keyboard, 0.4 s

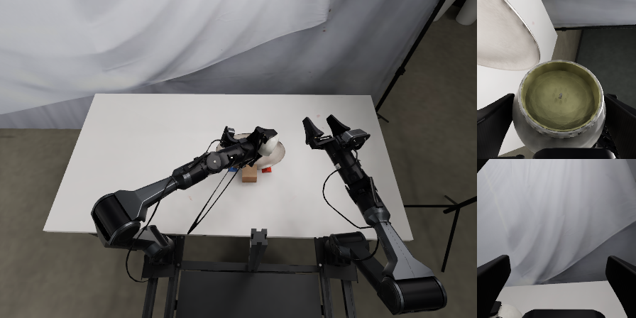R 225 618 456, -39 -10 92, 82 42 39, 100. L 71 700 433, 74 40 53, 33 -92 22, 87. Camera 994, -2 88 47, 100 2 0

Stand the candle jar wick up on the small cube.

R> d59 f65 s36 k16 e11 l17 L> a17 f69 s15 i15 e4 j21 x17
